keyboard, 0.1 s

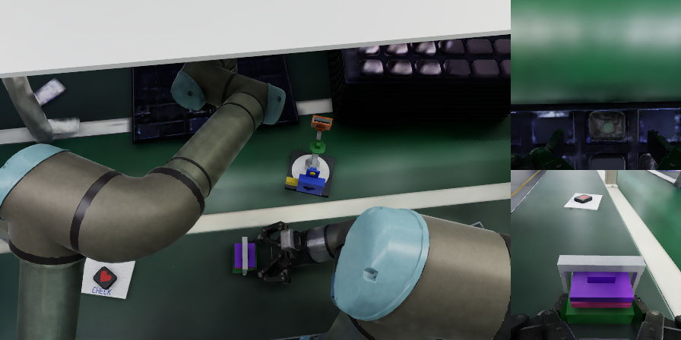R -7 1007 248, -81 59 -1, -2 -1 100, 67. L -78 961 632, 0 100 0, -99 0 -13, 88. Camera 1024, 0 90 43, 100 0 0

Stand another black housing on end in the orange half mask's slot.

R> x9
